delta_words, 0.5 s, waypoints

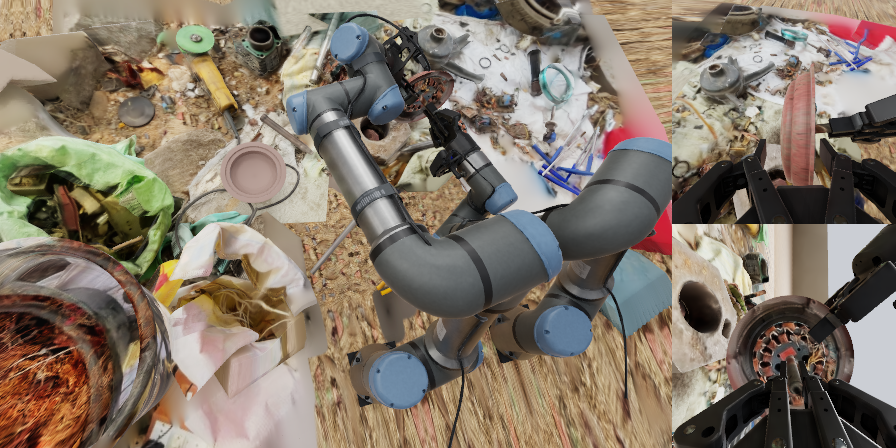R 356 845 581, -49 11 86, -4 -99 11, 15. L 291 817 627, 64 72 27, 43 -4 -90, 63. Camera 1051, 12 95 29, 99 -12 0

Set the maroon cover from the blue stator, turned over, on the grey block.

R right 1 tipaway 0 close 15 L down 2 tipaway 0 close 41
